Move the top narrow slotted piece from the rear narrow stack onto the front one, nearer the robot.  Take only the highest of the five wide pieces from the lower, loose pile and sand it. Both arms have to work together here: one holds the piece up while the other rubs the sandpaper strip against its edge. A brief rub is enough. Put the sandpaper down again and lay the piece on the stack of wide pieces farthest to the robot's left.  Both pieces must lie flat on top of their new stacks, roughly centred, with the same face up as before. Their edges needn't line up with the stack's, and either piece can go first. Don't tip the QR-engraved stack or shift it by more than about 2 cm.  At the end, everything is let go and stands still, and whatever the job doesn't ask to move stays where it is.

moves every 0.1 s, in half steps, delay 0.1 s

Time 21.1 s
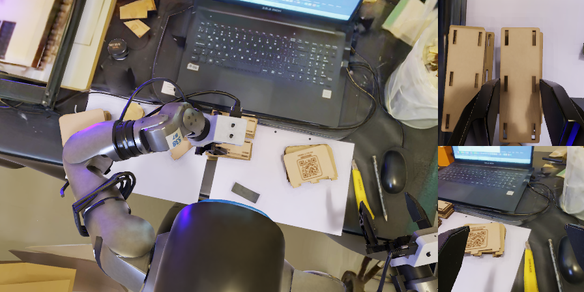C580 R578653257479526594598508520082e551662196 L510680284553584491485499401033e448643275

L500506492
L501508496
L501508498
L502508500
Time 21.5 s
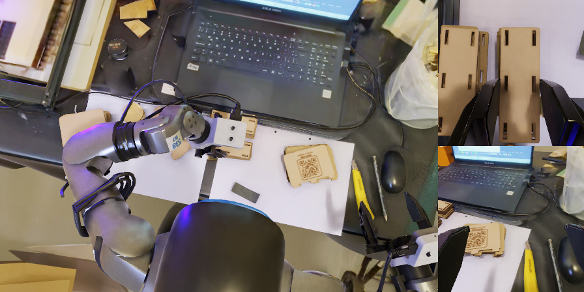C580 R578653257479526594598508520082e551662196 L510681283553584490483499401033e448643274

L502510500
L502510500
L502508500
L500506498
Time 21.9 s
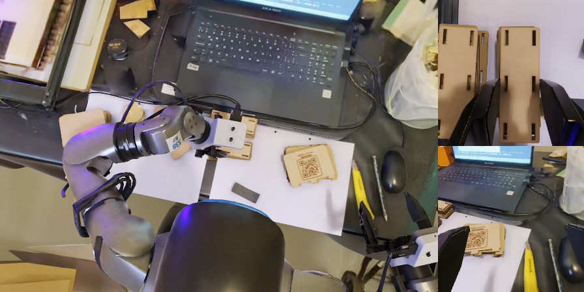C580 R578653257479526594598508520082e551662196 L510682283554584490483499401033e448644274

L500506498
L500506498
L500506498
L500506498
L499506496
L497504497
L497504497
L497504497
L497504497
L497504497
L497504497
L497504497
L497504497498500500514
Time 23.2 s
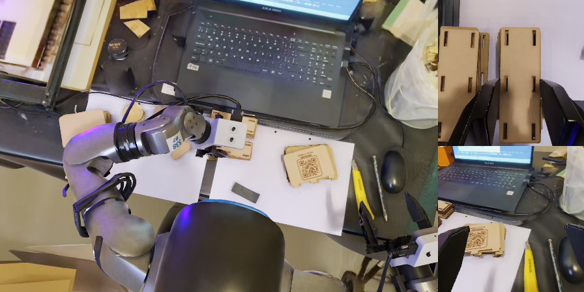C580 R578653257479526594598508520082e551662196 L511682284554584490483500402033e448644274

L497504497498500500513
L498502499498500500510
hold
L501496504
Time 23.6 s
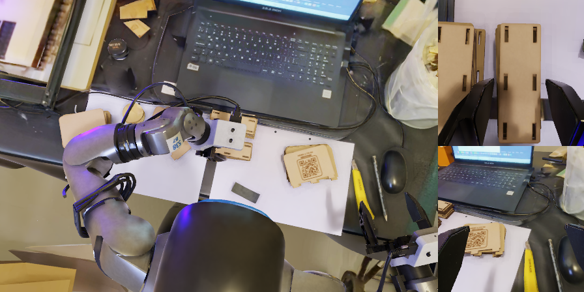C580 R578653257479526594598508520082e551662196 L510683283553584489483498401045e447644274

L501496504
L501490504
L503482503
L499472504502504500536
L495464503502508500536
L494470501502508500524
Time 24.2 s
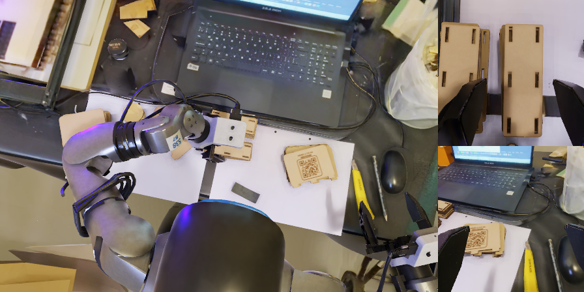C580 R578653257479526594598508520082e551662196 L509681284552585490483499401067e447643274

L488480501502516500506
L480486503502524500500
L477490508504526501500
L476496510504526501500
